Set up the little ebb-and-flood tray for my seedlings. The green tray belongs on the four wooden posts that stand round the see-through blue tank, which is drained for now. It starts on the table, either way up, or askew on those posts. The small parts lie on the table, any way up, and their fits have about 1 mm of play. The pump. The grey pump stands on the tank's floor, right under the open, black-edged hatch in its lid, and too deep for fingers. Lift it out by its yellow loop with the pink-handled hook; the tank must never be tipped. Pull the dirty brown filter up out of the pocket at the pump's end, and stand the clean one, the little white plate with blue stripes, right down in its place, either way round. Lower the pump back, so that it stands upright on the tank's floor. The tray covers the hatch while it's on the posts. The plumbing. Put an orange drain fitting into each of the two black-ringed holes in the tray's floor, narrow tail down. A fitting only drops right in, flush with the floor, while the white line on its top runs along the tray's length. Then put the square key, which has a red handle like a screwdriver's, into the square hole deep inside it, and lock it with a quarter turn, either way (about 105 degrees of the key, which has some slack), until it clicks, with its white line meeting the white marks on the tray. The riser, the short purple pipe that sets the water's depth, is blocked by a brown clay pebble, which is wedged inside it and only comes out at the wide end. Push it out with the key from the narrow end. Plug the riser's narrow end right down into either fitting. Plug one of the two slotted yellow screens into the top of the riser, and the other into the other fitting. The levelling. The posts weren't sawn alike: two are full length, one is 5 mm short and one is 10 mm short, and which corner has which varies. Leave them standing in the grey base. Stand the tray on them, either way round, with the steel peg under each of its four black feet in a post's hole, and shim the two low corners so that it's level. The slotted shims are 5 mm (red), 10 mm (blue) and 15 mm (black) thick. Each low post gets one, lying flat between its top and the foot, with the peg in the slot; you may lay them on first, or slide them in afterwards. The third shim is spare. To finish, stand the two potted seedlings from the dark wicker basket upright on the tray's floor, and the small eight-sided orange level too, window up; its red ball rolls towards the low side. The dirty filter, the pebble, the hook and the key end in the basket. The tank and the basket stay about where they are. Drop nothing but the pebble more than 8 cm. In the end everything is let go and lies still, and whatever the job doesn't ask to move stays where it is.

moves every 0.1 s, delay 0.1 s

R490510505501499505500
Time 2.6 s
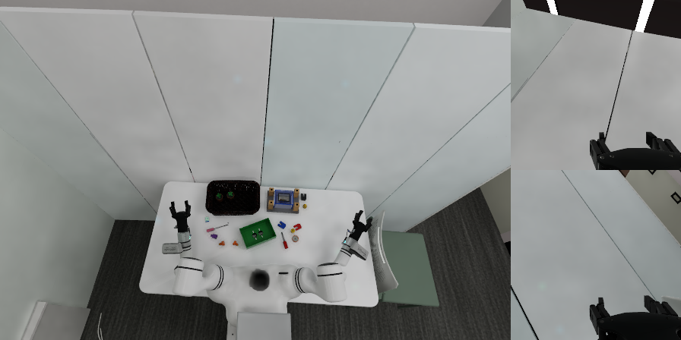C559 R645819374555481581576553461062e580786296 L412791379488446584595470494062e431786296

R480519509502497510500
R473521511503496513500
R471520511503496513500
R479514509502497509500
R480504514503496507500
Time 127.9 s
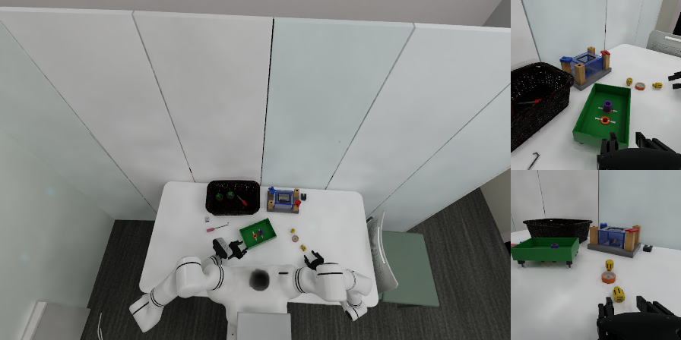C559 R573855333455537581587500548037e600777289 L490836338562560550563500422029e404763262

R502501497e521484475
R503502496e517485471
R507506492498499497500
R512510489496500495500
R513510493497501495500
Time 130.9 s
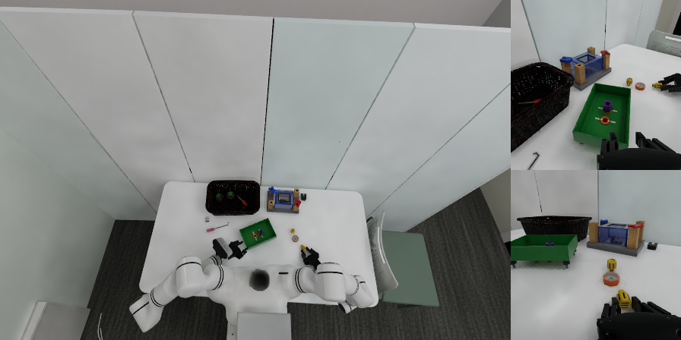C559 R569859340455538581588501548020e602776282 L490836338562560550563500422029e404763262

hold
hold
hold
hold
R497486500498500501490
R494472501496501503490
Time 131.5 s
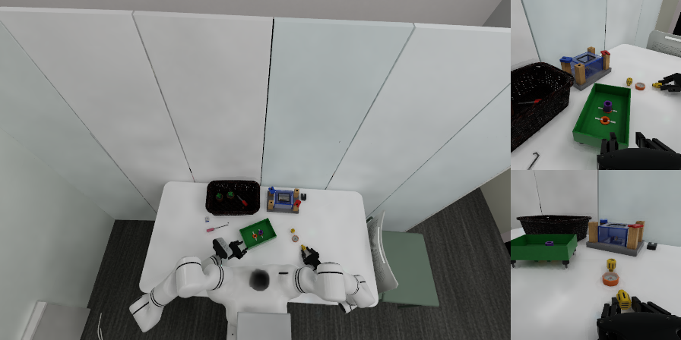C559 R568859340455538581588501548020e604774284 L490836338562560550563500422029e404763262

R491471505491502505490
R486479506487502507490
R481482506485502509490
R481484506484502508490
R480485506484502508490
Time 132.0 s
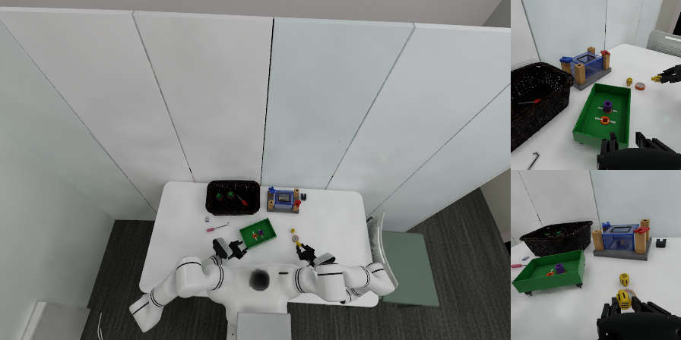C559 R560847342452548574588523542020e617759293 L490836338562560550563500422029e404763262

R480485507485503507490
R479486506485504507490
R479487505484504507490
R479488505484504507490
R478489506484504506490
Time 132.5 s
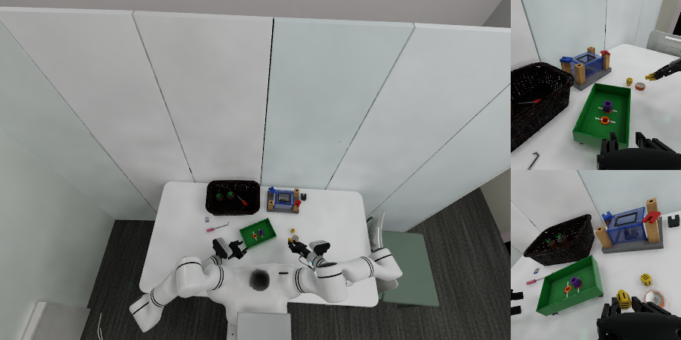C559 R548840345448559562585546526020e620747303 L490836338562560550563500422029e404763262

R477491505484505506490
R477492505484505506490
R477494504484505505490
R476494505484506504490
R475496505484506505490
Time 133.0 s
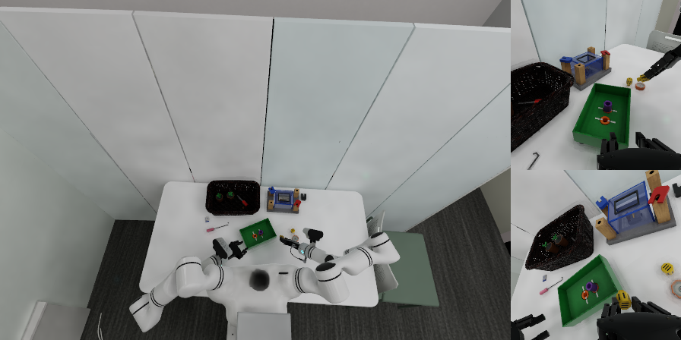C559 R537836347447570548580560501020e616739316 L490836338562560550563500422029e404763262

R473497504484506505490
R474499504484506503490
R473499504484506503490
R473501504484506503490
R474503503484506503490
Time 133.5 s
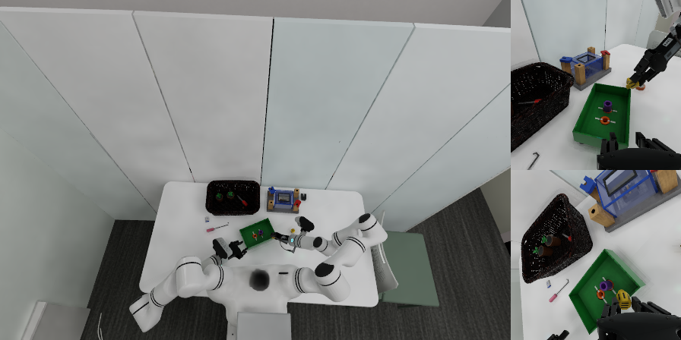C559 R525836350447578533573562472020e605732331 L490836338562560550563500422029e404763262

R473504503484506502490
R474506503484506501490
R473507503484507501490
R474508501484507500490
R484504499491503500490
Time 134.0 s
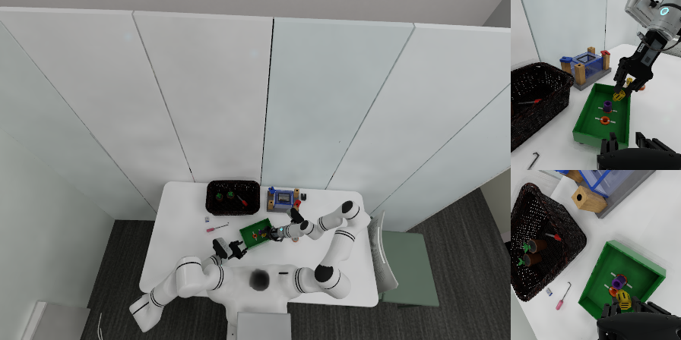C559 R514839354447583517565553445020e590728341 L490836338562560550563500422029e404763262

R485503499492502500490
R486506500490505499490
R483505501491504499490
R489503497494501500490
R493505498496500500490
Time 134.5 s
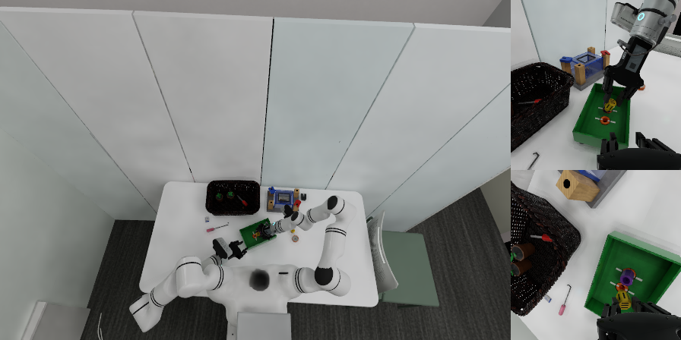C559 R506841355448585508560543432020e578726346 L490836338562560550563500422029e404763262

R496507499497501500490
R496507499497501500490
R496507498497501500490
R496508498497501499490
R496507498497501500490
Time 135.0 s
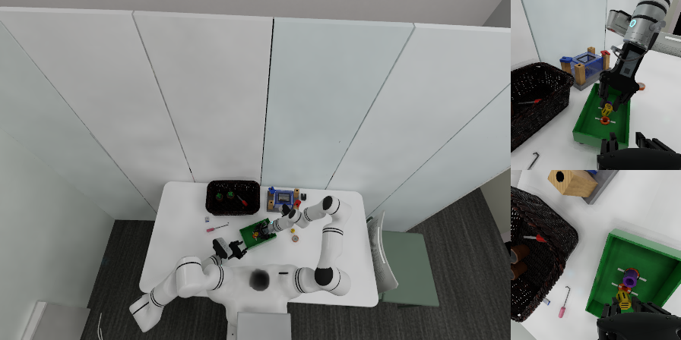C559 R504844355448585505558539429020e575728347 L490836338562560550563500422029e404763262

R497505498
R499503498
R499501497
hold
hold
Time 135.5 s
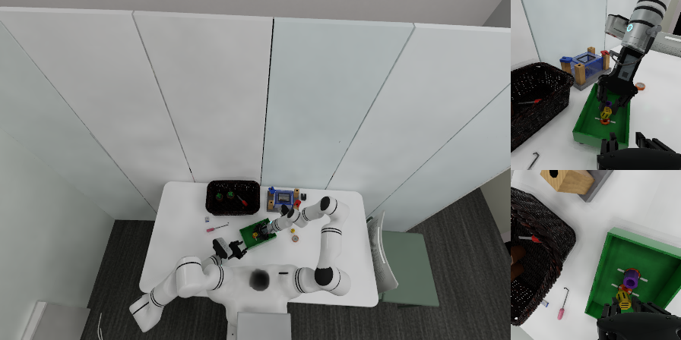C559 R503846355448585503558538428020e574729347 L490836338562560550563500422029e404763262

hold
R500503498499500500490
R501504497498499501490
R501505498
R501506499
R501505498
R502504498
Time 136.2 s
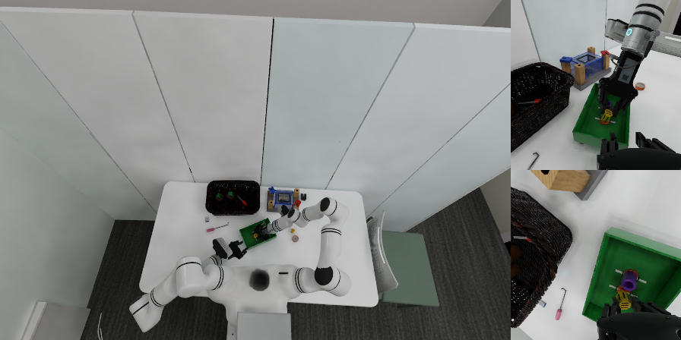C559 R504848354447585502558537428020e574731347 L490836338562560550563500422029e404763262

R502503498
R502502497
R502501498
R502501499
R501500501497500497490
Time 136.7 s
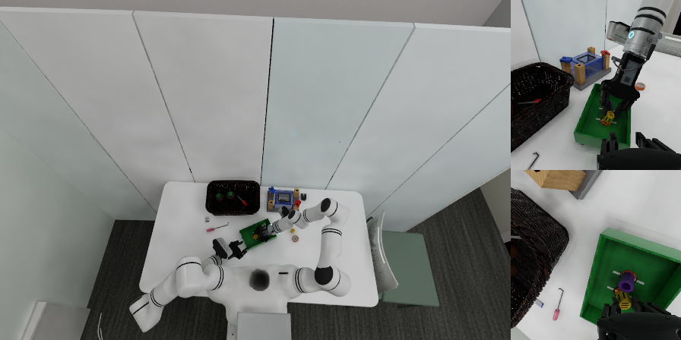C559 R504849353447585501558537428020e573732346 L490836338562560550563500422029e404763262

R500500501493500494490
R496499503492499492490
R495499503492498492490
R494499502491498491490
R495500501490498491490
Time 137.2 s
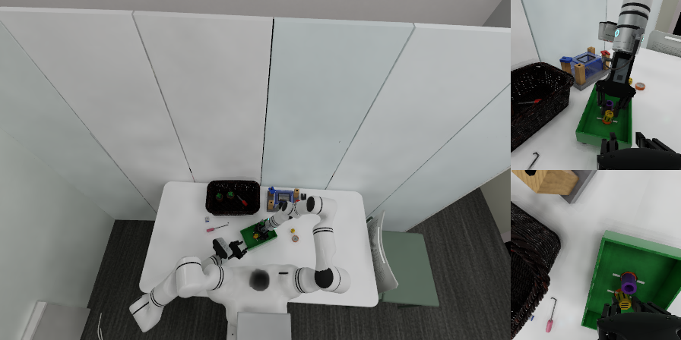C559 R505849355457590489560519422020e560728347 L490836338562560550563500422029e404763262

R494500501490497491490
R495501500489498491490
R497501497493498495490
R499502494498498499490
R502502496
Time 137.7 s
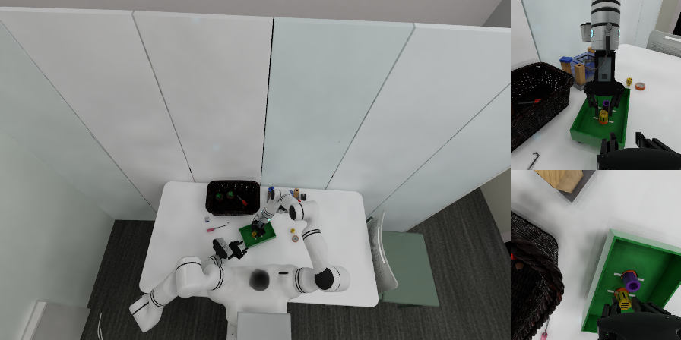C559 R502849356468592475562500422020e546735345 L490836338562560550563500422029e404763262

hold
hold
hold
R500502501
R500504501
R500504500500500500514
